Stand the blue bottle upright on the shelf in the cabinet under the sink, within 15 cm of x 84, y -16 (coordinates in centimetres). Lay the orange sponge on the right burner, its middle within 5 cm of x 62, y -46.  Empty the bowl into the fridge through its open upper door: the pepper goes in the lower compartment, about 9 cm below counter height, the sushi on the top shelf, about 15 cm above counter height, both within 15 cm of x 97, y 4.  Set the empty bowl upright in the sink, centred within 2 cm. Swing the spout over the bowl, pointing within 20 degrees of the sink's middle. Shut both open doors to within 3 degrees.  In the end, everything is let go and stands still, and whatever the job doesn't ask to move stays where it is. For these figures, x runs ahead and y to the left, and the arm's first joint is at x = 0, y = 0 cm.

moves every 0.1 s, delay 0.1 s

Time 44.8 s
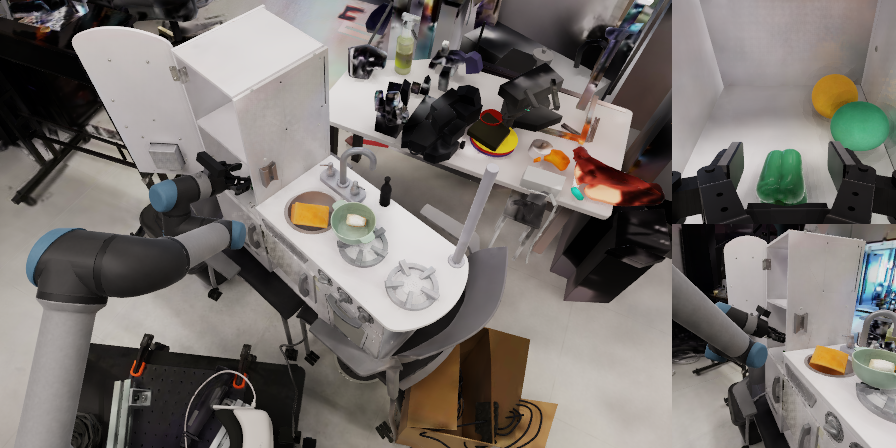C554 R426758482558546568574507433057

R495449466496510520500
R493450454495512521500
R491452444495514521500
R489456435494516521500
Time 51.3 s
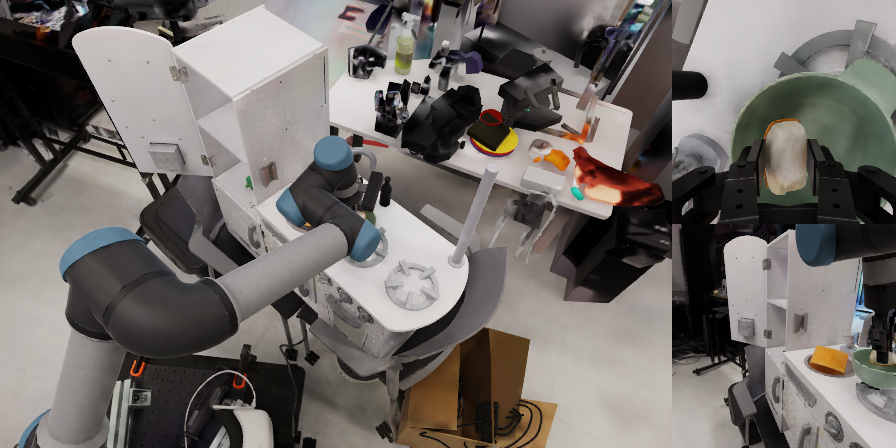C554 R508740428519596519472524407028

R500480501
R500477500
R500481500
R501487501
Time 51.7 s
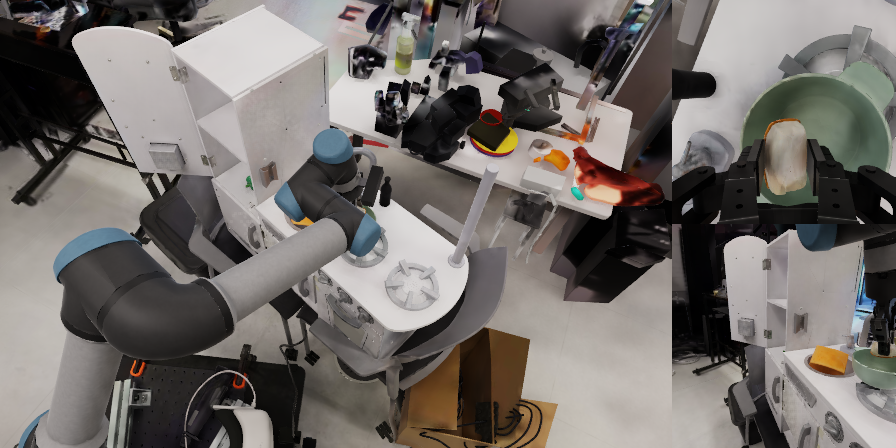C554 R507735428519596519472524407028

R501492501
R501493501
R500495501
R500495501
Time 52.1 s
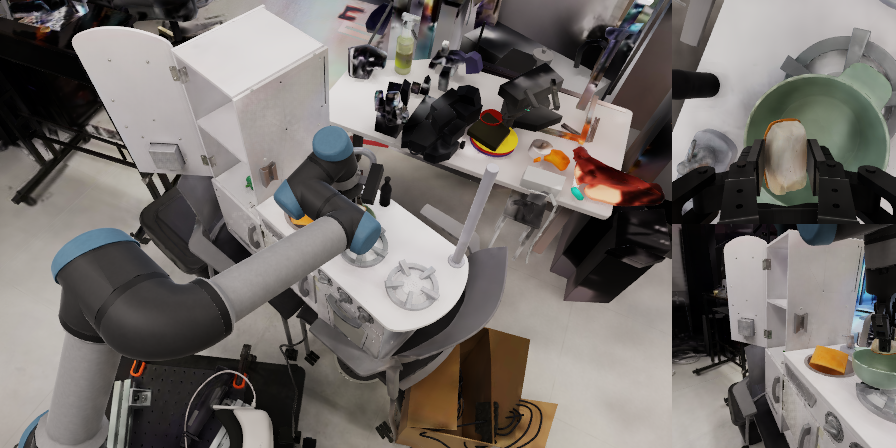C554 R507733428519596519472524407028

R501495501
R501496500
R500497500
hold
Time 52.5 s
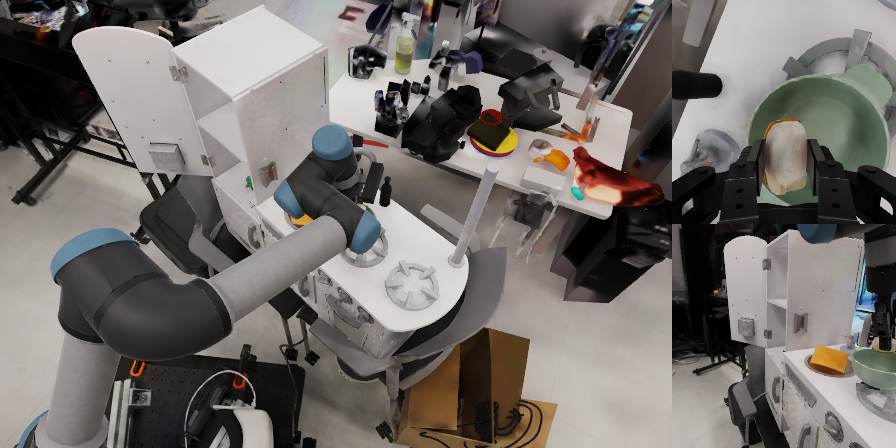C554 R508733428520596519472524407028

hold
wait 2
R488498504500497498490
R455493514498490493490
R410485523496480486490
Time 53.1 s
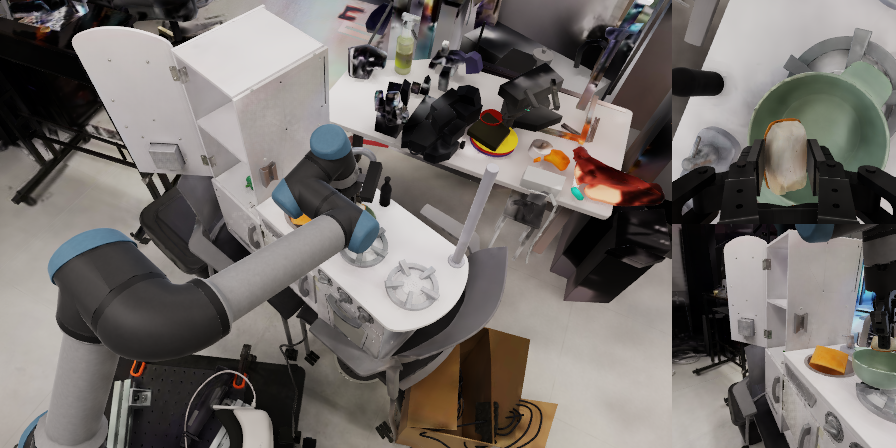C554 R505732429521596519474525407028

R371478525494472480490
R350473516494467476490
R400482507497478484490
R403482496498479485490
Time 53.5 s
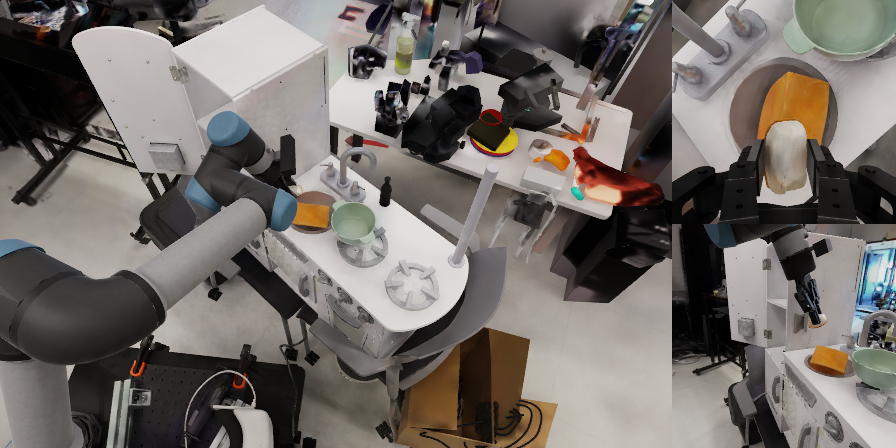C554 R467725436535591522507521403028

R402481488498479484490
R385478481498475481490
R427485484499484487490
R467494492500493495490
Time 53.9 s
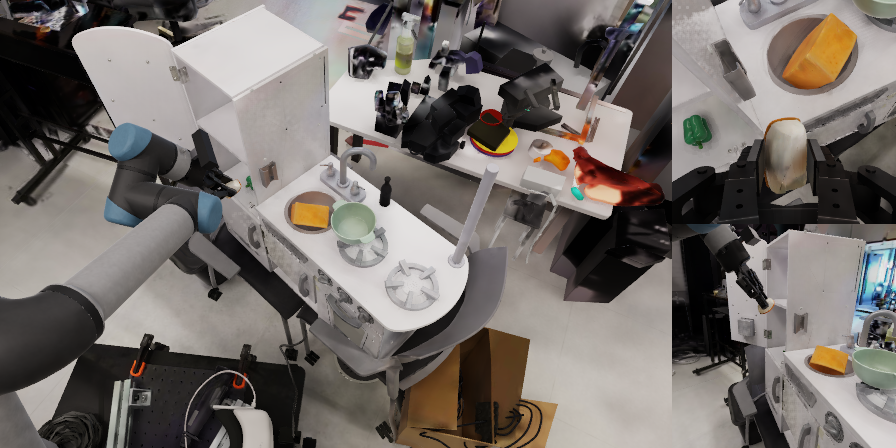C554 R429718432546583532538514409028

R491499498
hold
hold
hold
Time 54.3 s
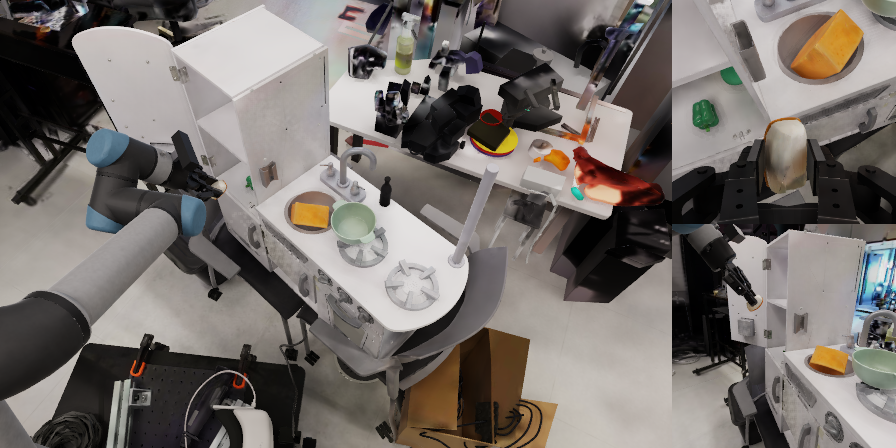C554 R421716430548581535544512411028

R502498509501498498490
R505493533502493495490
R508487564505487490490
R509484588507483485490
R509485598508481482490
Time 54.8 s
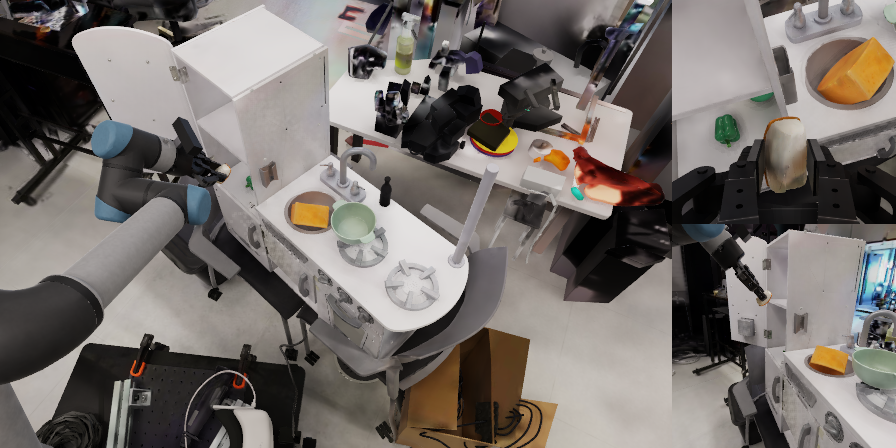C554 R423712444550575543554512417028

R507488596507481480490
R505492585506483480490
R502496566505487483490
R501500541503492489490
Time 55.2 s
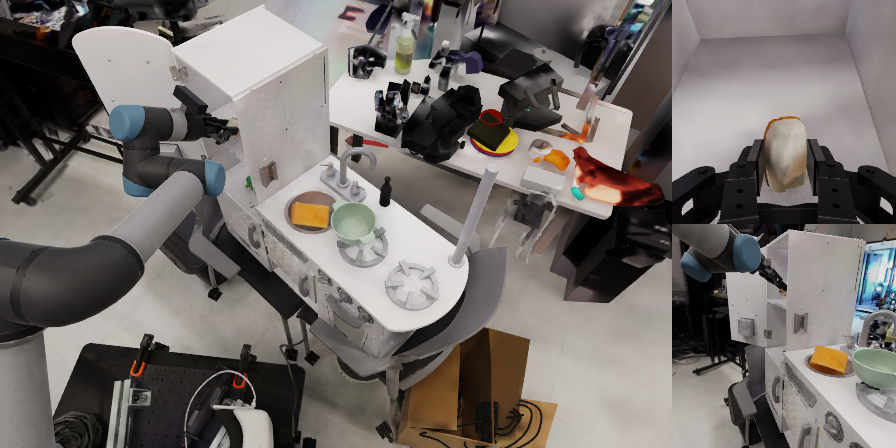C554 R425707474554559560572505431028

R500502518501497495490
R499503505
R499503501
R499503501
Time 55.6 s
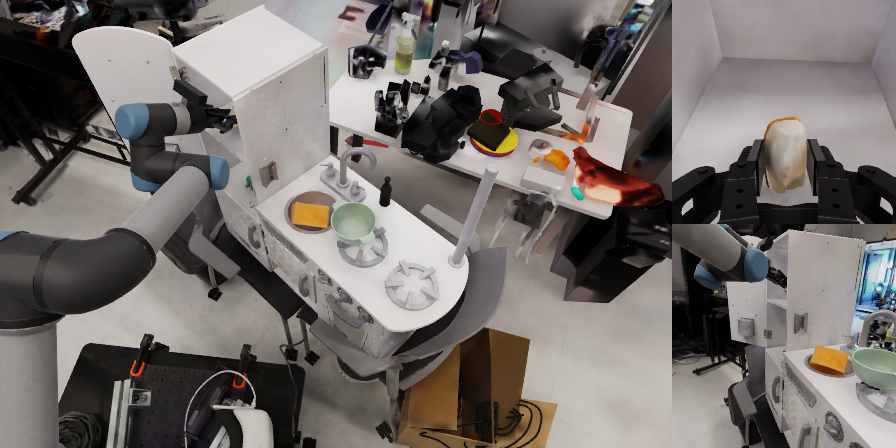C554 R425707484555552565576500435028

R499503501
R499502501
hold
hold
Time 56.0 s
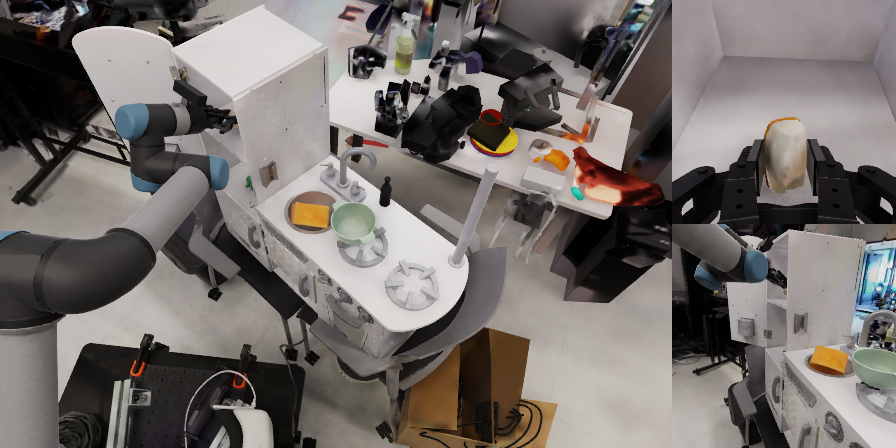C554 R425707484555552565576500435028

hold
R501506501
R502512502
R503515503
R503513503
R502507501
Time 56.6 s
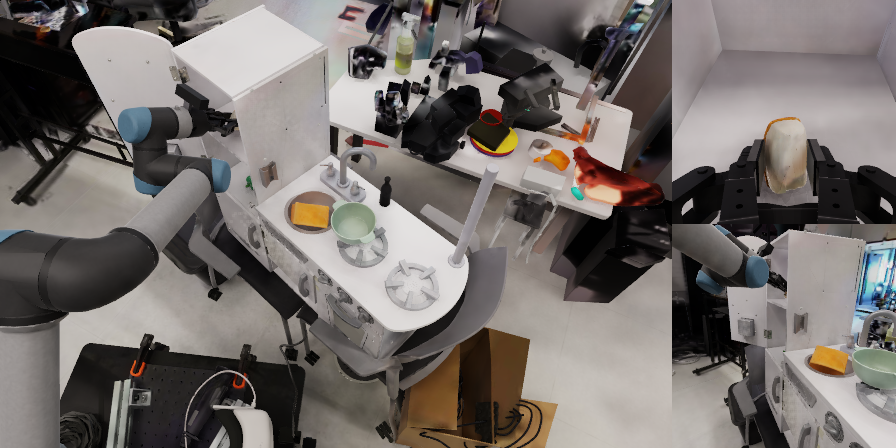C554 R425710485555552565576500435028

R502503500
R501500500501500500515
R501499500501500500515
R501499500500500500515
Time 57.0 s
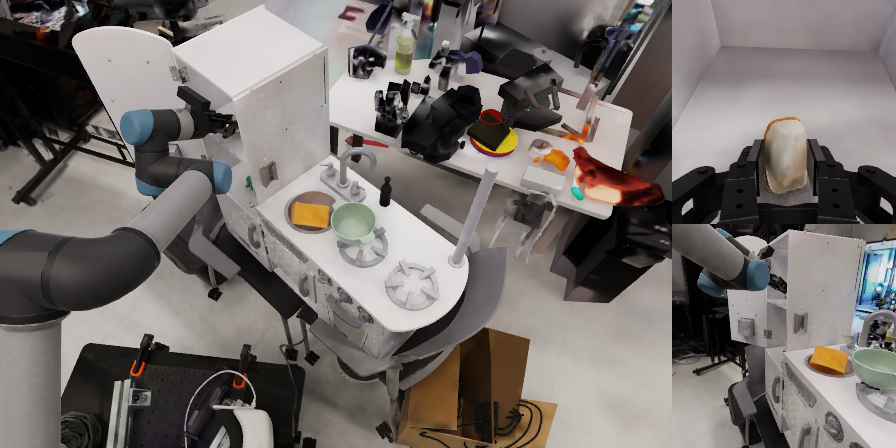C554 R426712485555552565576500435032

R501500499500500500509
R498496496
R494491492
R494491492
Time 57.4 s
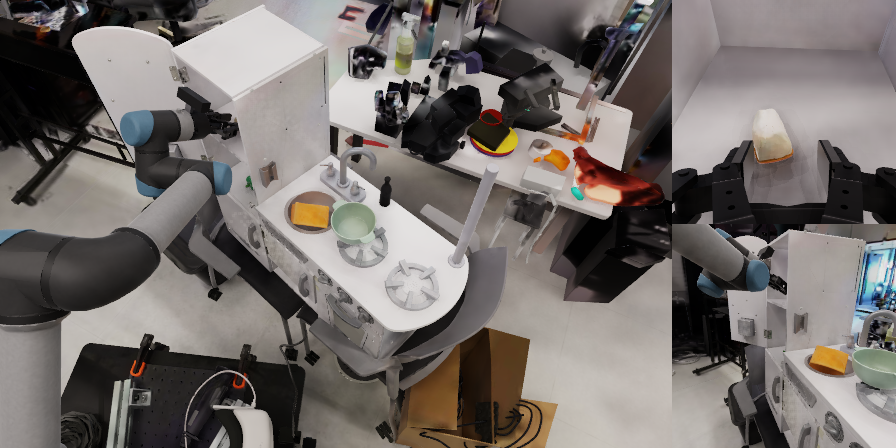C554 R426713485555552565576500435044

R493490492500500500509
R493489492500500500509
R493489493500500500508
R494490494500500500516
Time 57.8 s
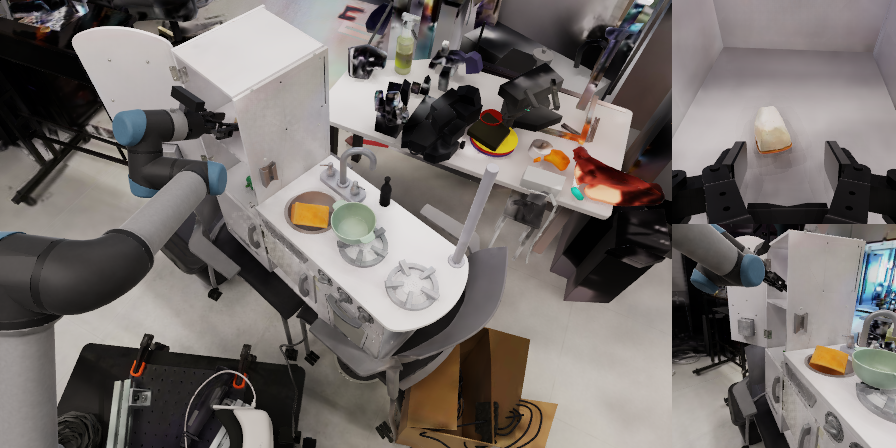C554 R423709482555552565576500435053

R494491494500500500516
R494489492500500500530
R494489492500500500519
R495491495500500500515
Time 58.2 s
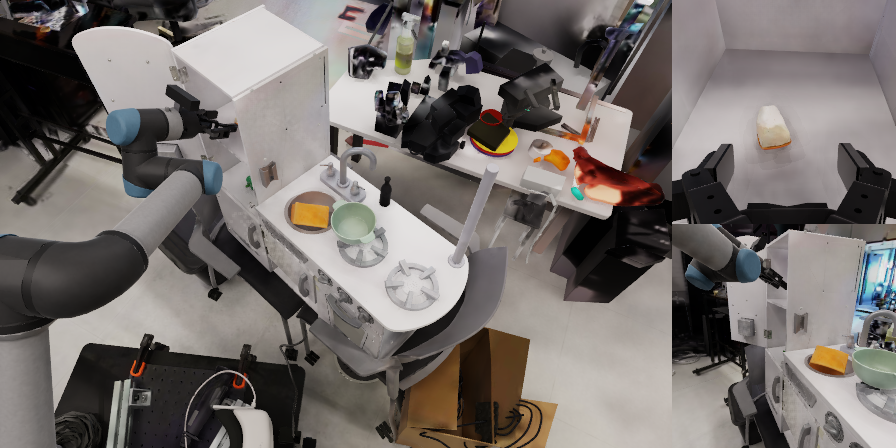C554 R421707480555552565576500436076

R497495498
R499497499
R499497499
R499497499
R499497500
R500497500
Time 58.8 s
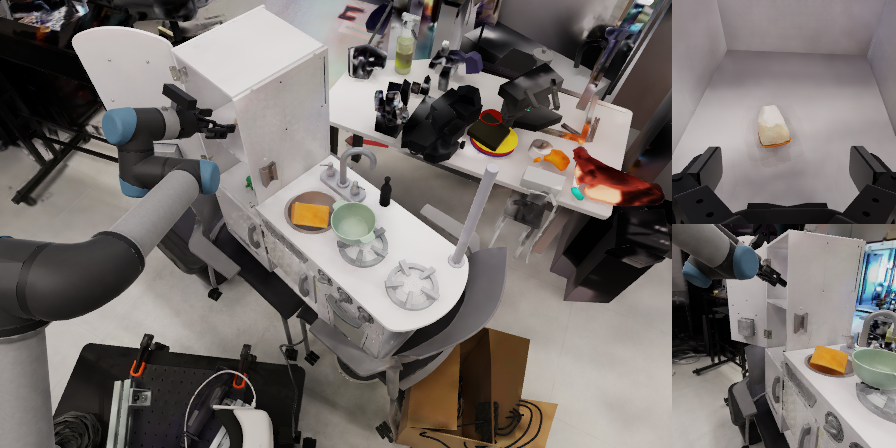C554 R421706479555552565576500436085

hold
hold
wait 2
R477509509500497500500
R419532527501489502500
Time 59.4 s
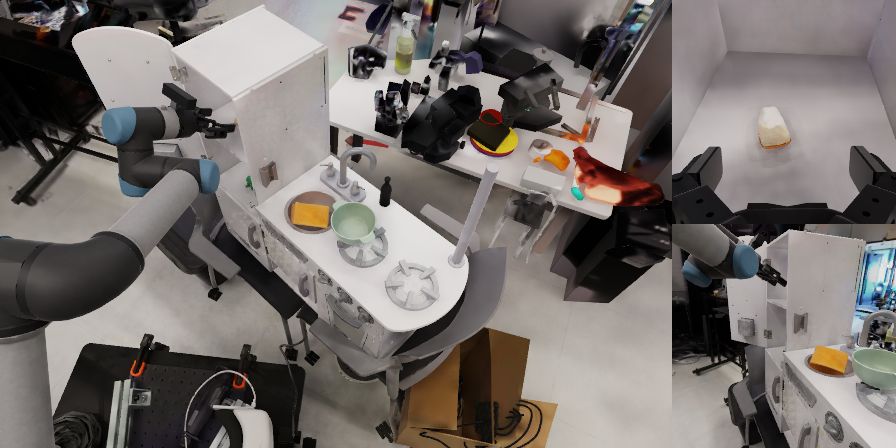C554 R420705479555552565576500436085

R345561541500480504500
R376550530500484504500
R358559520499483504500
R356562508499483504500
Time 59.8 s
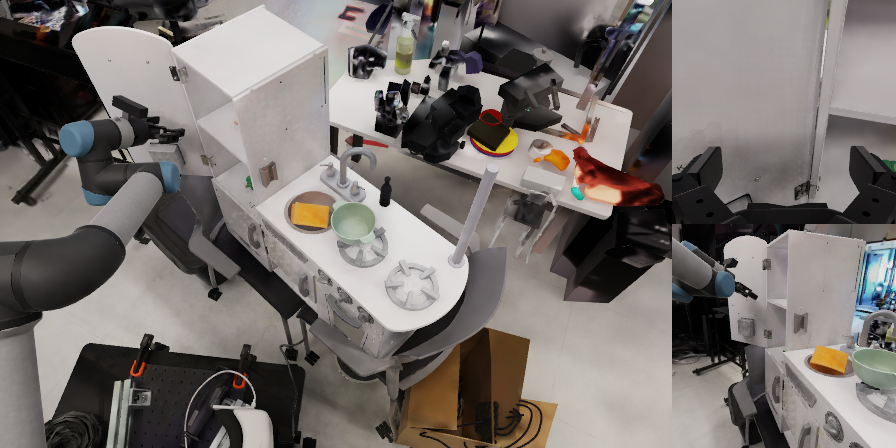C554 R378721489540554574587503451085

R374554505499485503500
R426533497499491502500
R474514498500496500500
R480512499
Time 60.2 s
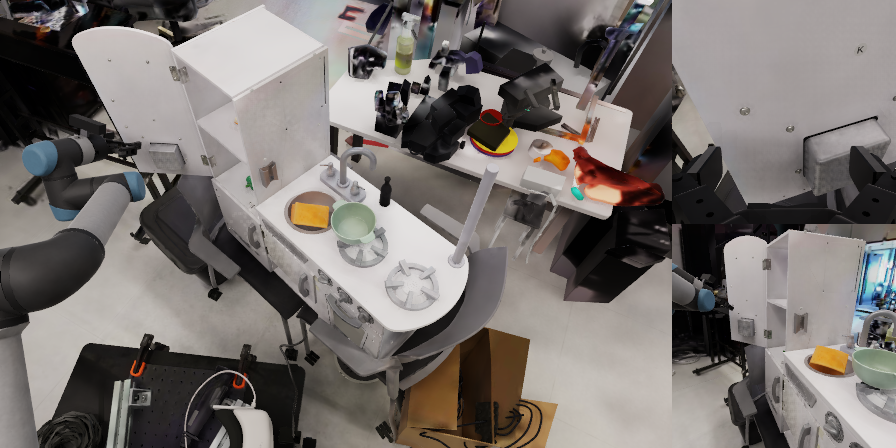C554 R343735490527556579593506464085

R500504500
R500505500
R500505500
R500504500
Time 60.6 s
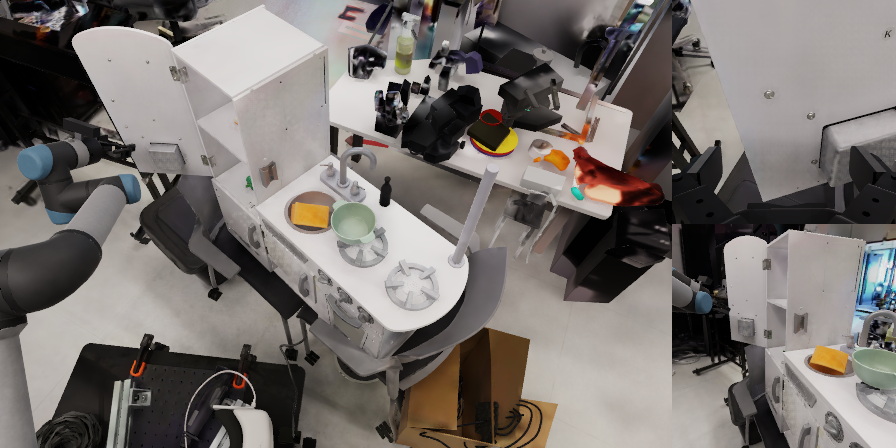C554 R338737490525555580594506467085

R500502500
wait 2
R501502506500505499500
R502502512501510498500
R502502516501513497500
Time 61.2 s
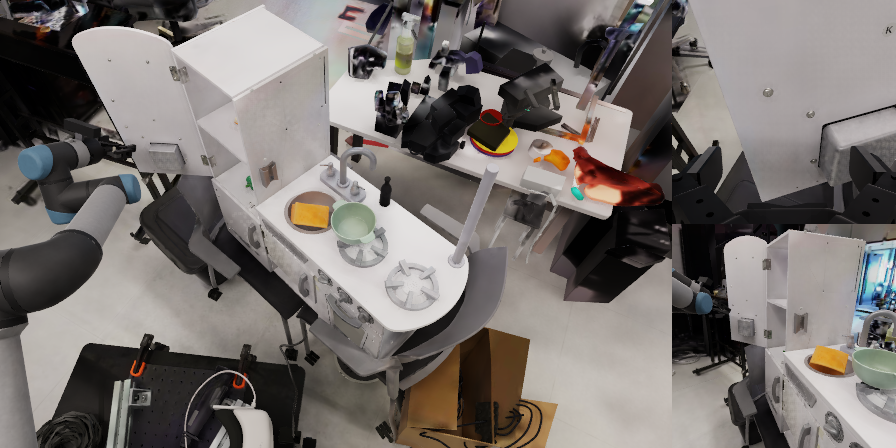C554 R338738491528555579593505464085

R501502512501510497500
R501502512501510497500
R501502513501511497500
R502501516501513497500
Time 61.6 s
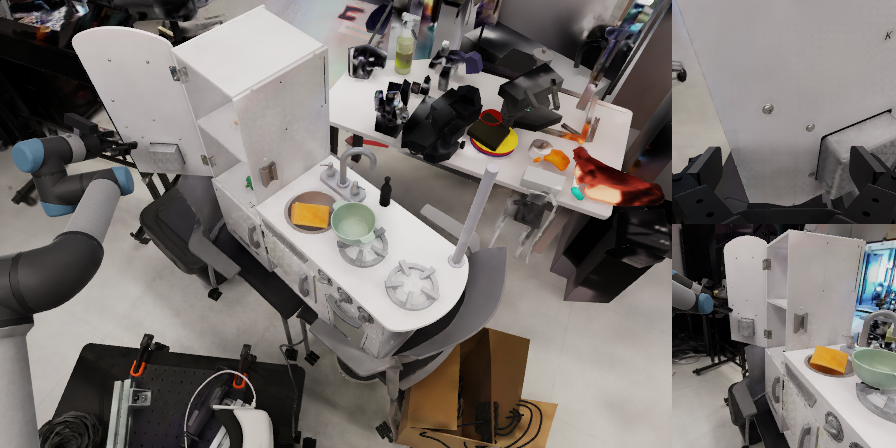C554 R338739495539553575588502453085

R501501512501510497500
R503503511501507498500
R504505511500504499500
R506506513500504500500
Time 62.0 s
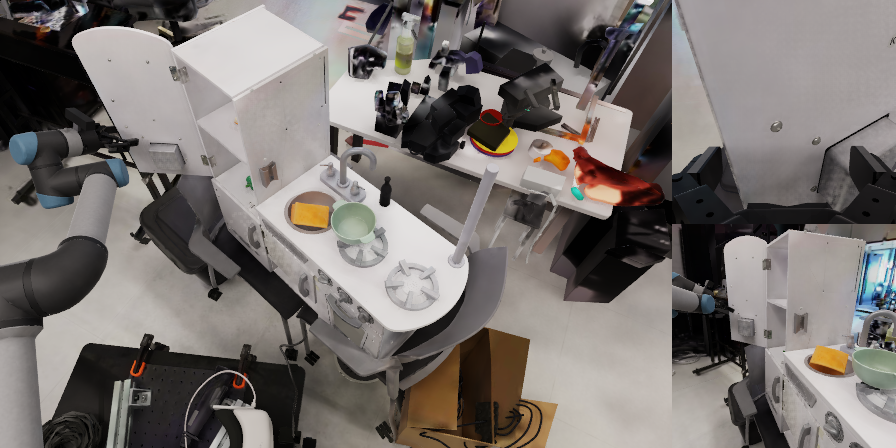C554 R339740501551551570581500441085

R506505511500503499500
R508507509
R510509508
R510509506
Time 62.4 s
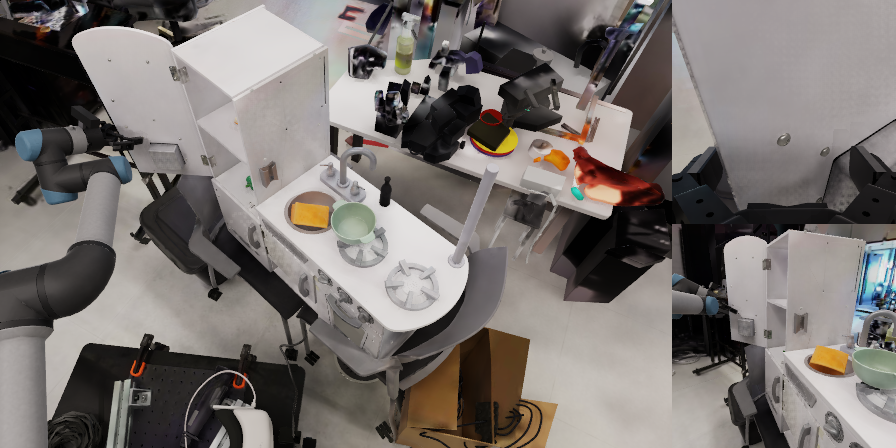C554 R341742504553550568579499439085

R505504498500502500500
R501501489
R499499484500503500500
R498497485
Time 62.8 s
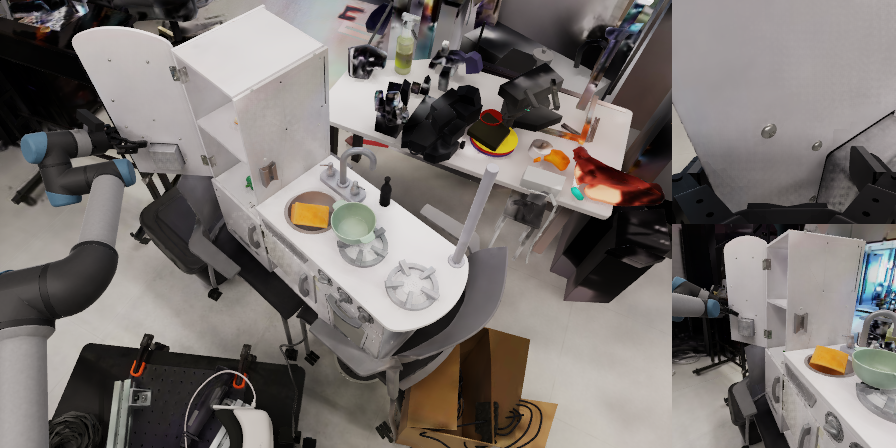C554 R343745503554550567578499437085

R498495485501503500500
R498495484501503500500
R498494483501504500500
R498494484501504500500
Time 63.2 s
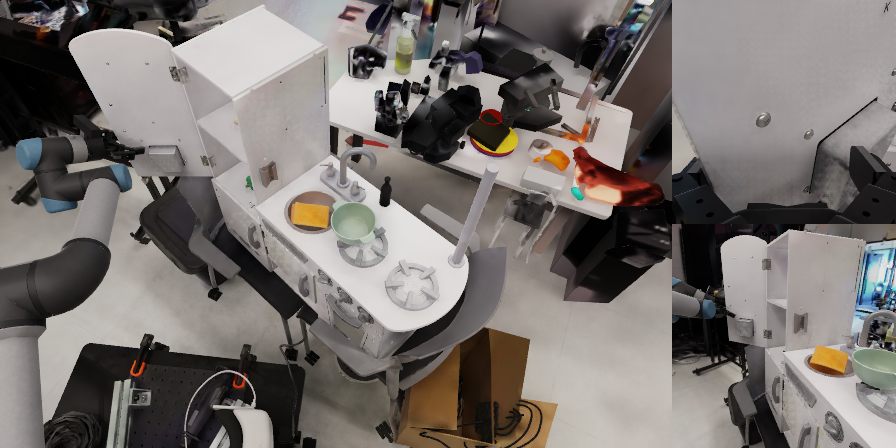C554 R343746498557550565576499435085

R498493483501504501500
R498494487501503501500
R498494487500503500500
R499494486500503500500
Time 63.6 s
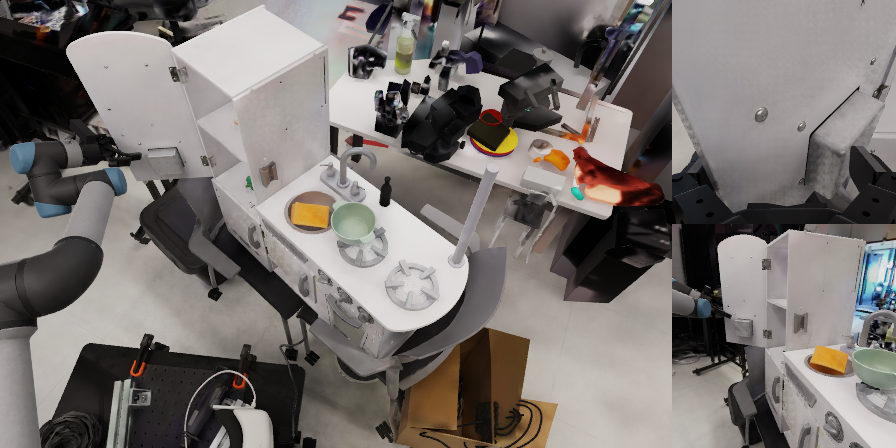C554 R343746492559550563573500431085

R500494483500503500500
R500494483501503500500
R499494483501504500500
R499494486501503500500
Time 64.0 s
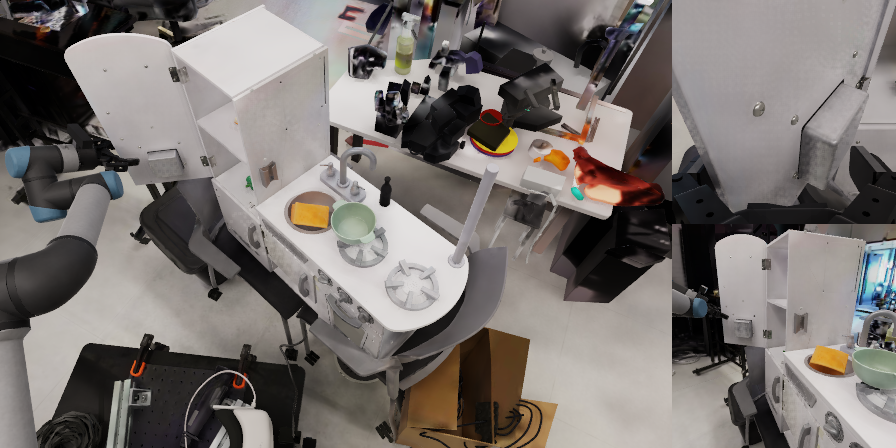C554 R343746486562550560570499429085

R500494486501503500500
R501495486
R501494483501503500500
R501494483500503500500
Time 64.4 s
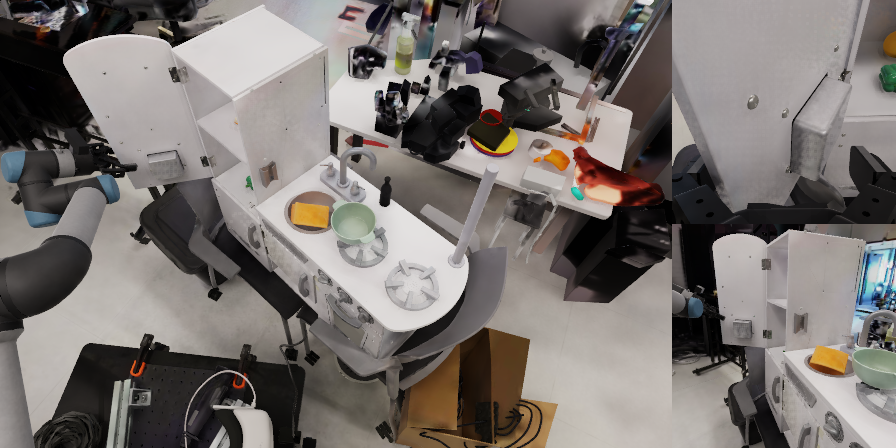C554 R343746481564550558568499426085

R501494483501503500500
R501495486501502500500
R502495487501502500500
R503494486
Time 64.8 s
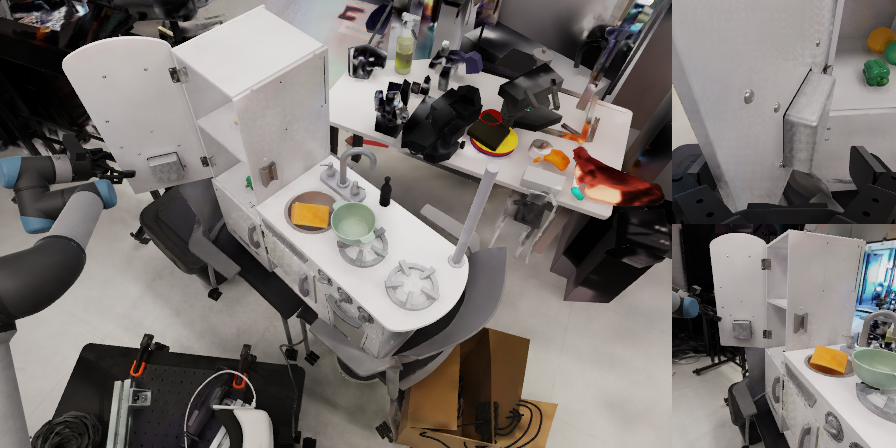C554 R344746476566550556565499424085

R504494484500502500500
R504495483500502500500
R504495484501503500500
R503495486
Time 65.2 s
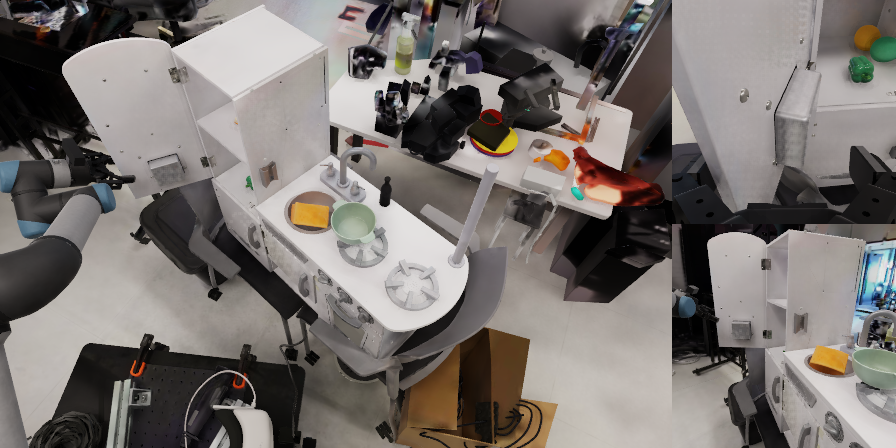C554 R345746471567550554563499423085

R504494487
R505494487500501500500
R506495485
R507495485501502500500
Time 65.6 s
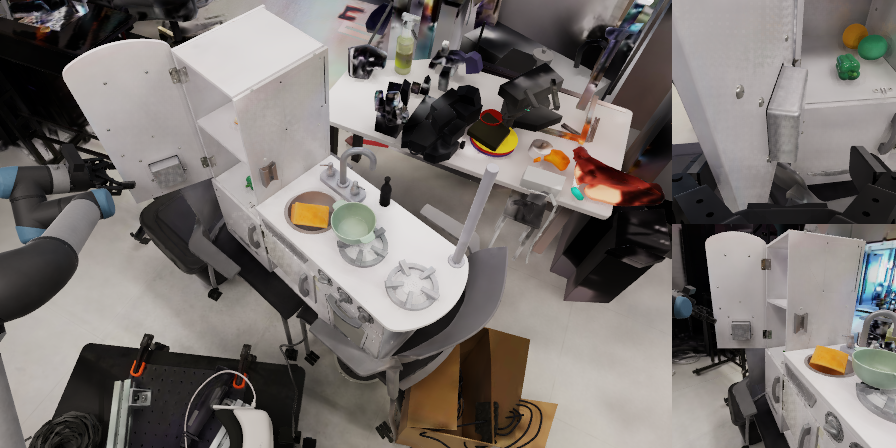C554 R347746465568550553562499421085

R508495485
R507495488501502501500
R507495488
R508495488
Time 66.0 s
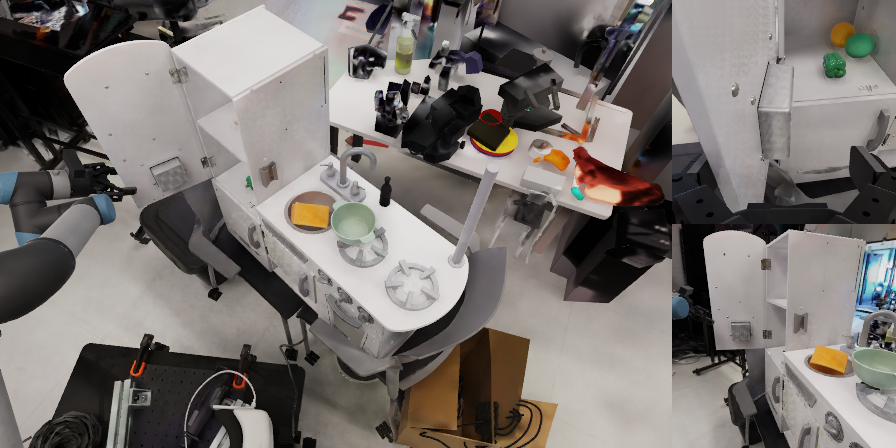C554 R350746461569550552561499421085

R510495486
R510495487501501500500
R510495486
R508495489
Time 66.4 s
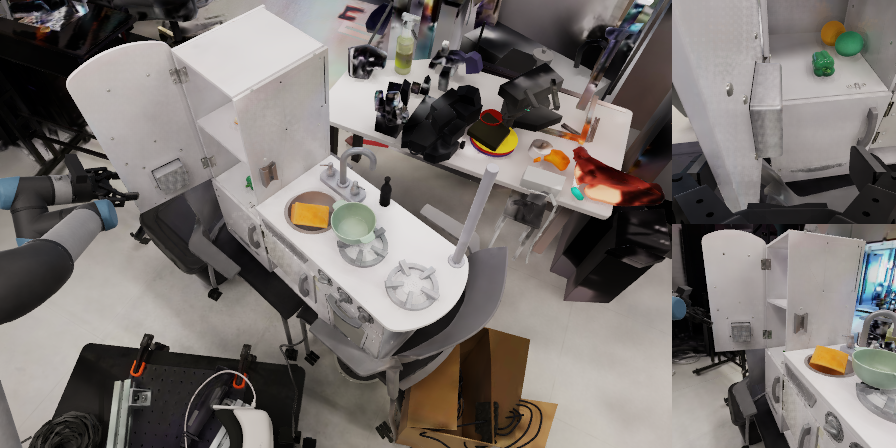C554 R353746456569550552560500420085

R509495489500501500500
R510496490
R512496488
R512496488501501500500
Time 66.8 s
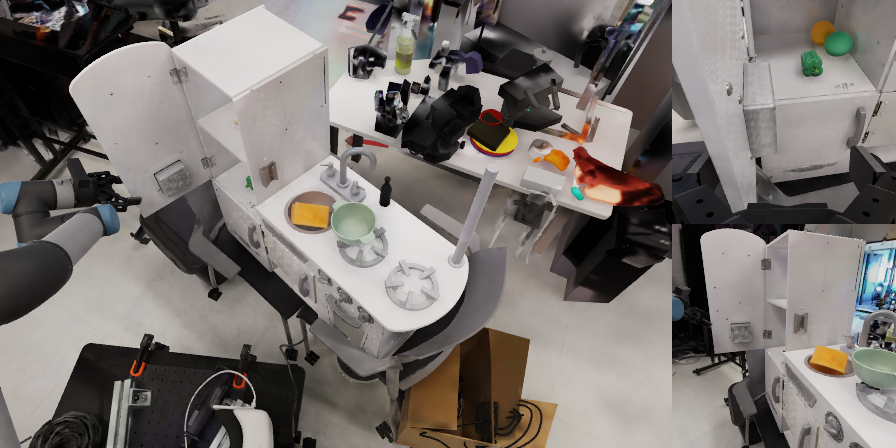C554 R356746452570550551559499419085

R512495488
R510495490
R511495491
R512496491500501500500
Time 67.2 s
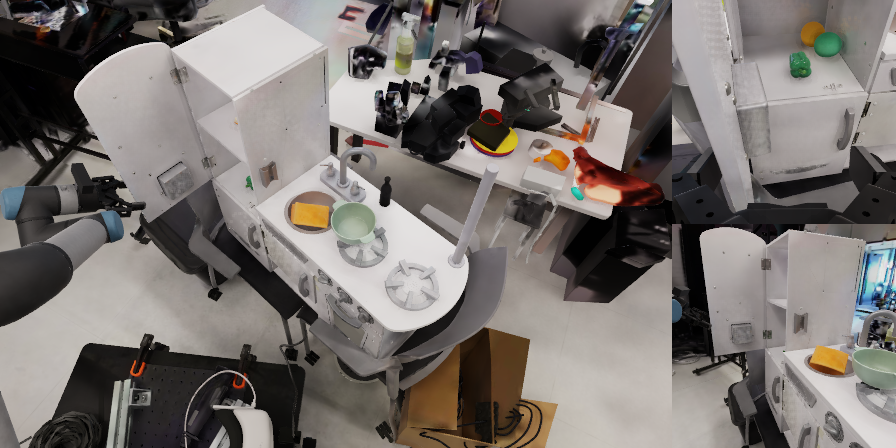C554 R360746448570550550559499419085

R514496490
R513496489501502500500
R513496489
R511496491
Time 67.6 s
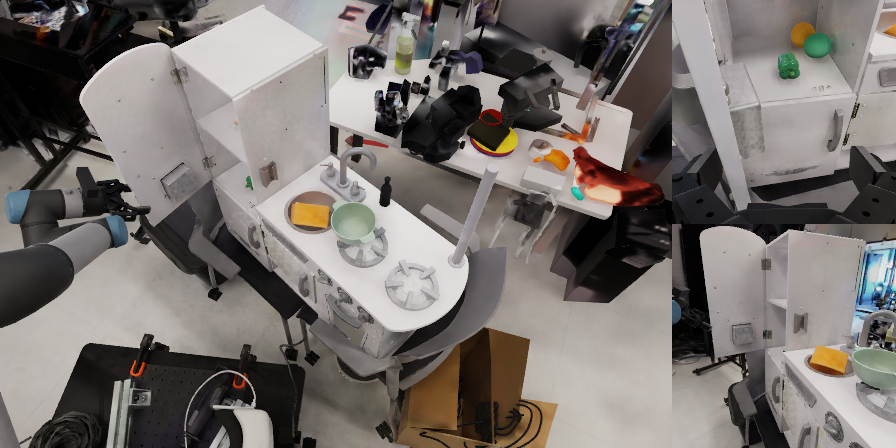C554 R364746444571550549557499418085

R512496493
R513496493
R515496492500501500500
R515495491
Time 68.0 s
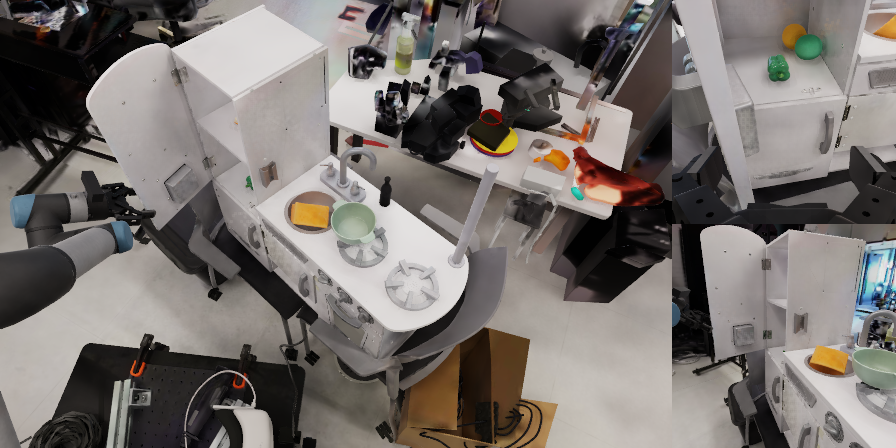C554 R369746441571550549557499418085

R515496491
R512496493
R512496494
R513496494
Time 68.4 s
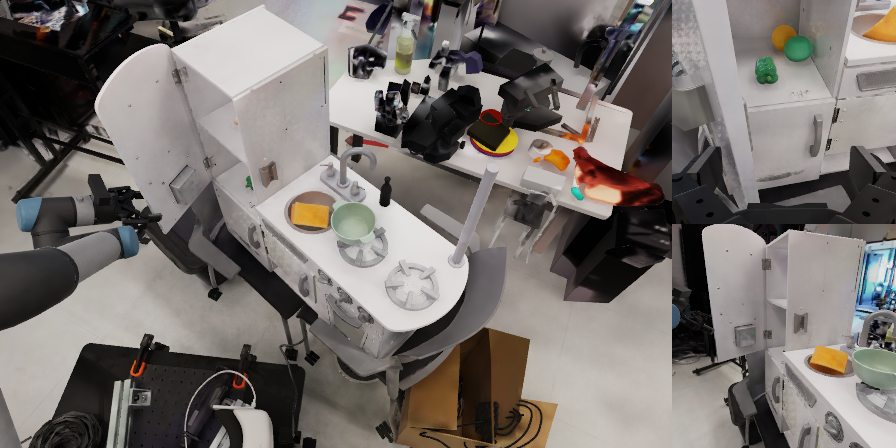C554 R373746438572550548556499417085

R516496493
R516496494
R516496494
R513496495
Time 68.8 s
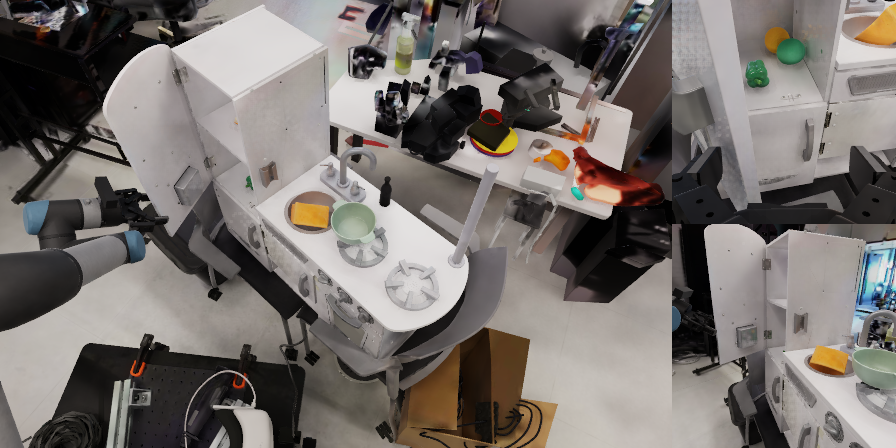C554 R379746436572550548556499417085

R513497496
R514496497
R517497496
R517496496
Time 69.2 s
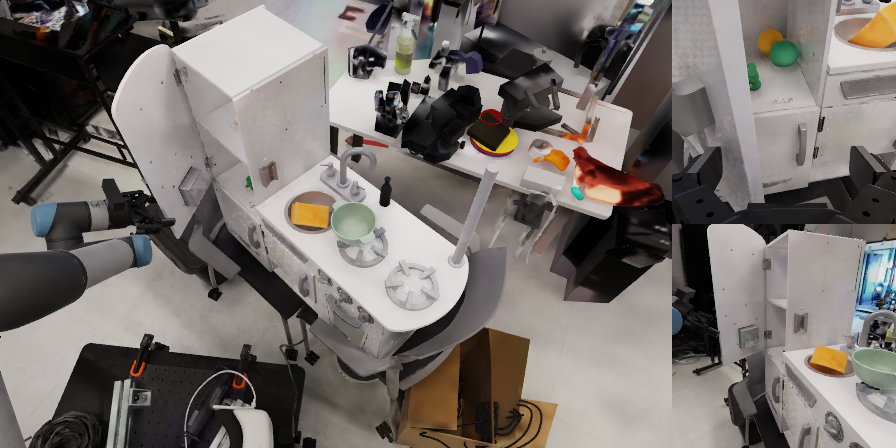C554 R384746435572550548556499417085

R517497496501499500500
R513496497
R514496498500498500500
R514496499
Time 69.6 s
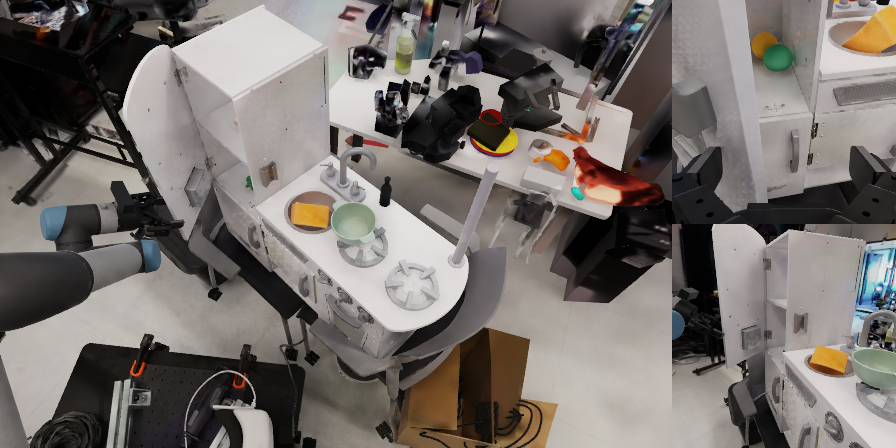C554 R389746434571550549557499418085

R517496499500498500500
R517497498501498500500
R517496498
R514497499501498500500
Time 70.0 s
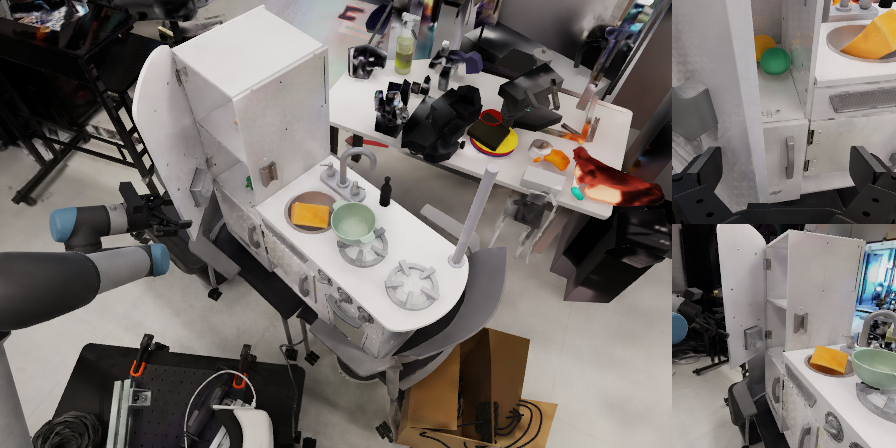C554 R395746433570550551559499419085

R514496500
R515497500500498500500
R517497500
R517497500500498500500
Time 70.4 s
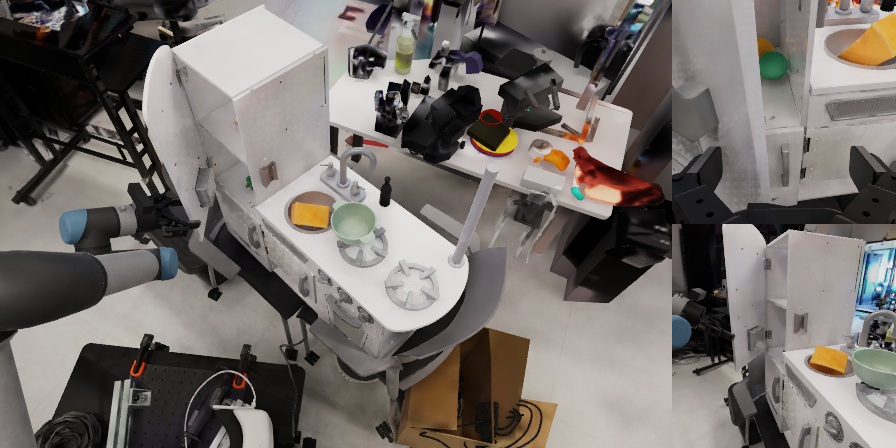C554 R400746433569550552561499421085

R517496500501498500500
R514496500
R514497501501498500500
R514497502
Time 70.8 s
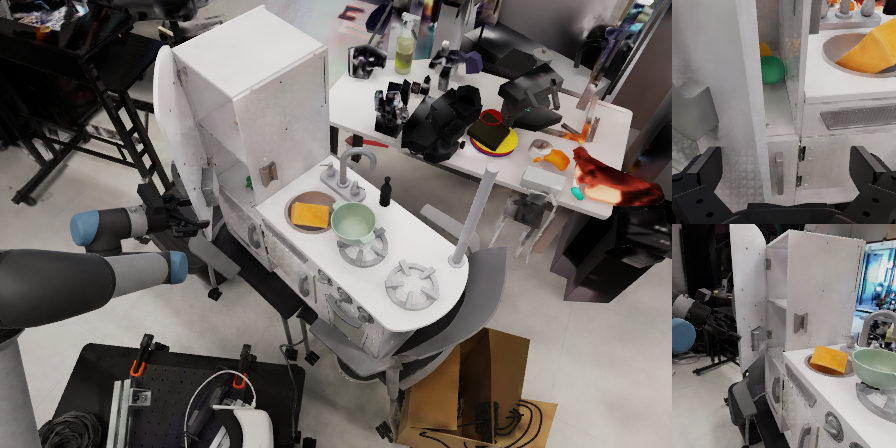C554 R405746434568550554563499422085

R517497502500498500500
R517498502500498500500
R517498502
R513497501
